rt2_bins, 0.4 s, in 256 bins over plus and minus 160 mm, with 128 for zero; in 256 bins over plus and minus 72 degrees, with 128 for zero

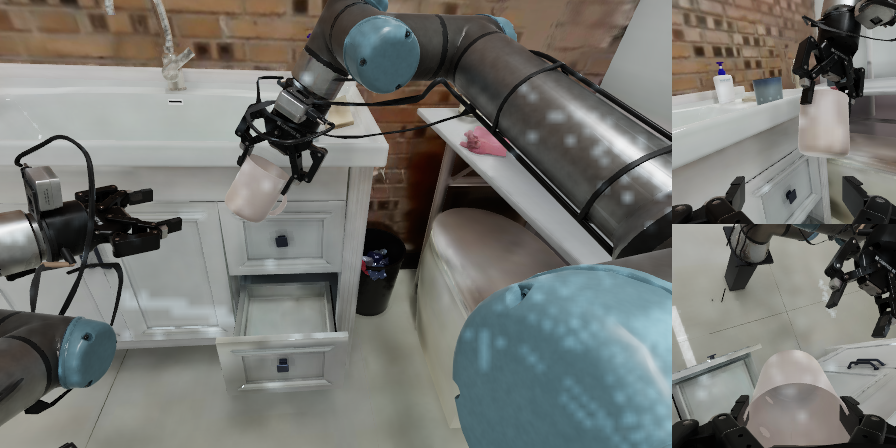R 452 53 603, 0 48 -88, 34 82 45, 83. L 407 206 571, 67 -71 -19, -74 -66 -13, 88. Camera -102 -5 897, 81 -11 -58, -10 -99 5

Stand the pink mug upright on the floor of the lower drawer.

0 133 115 66 102 111 170 133 119 113 65 145 157 171 96
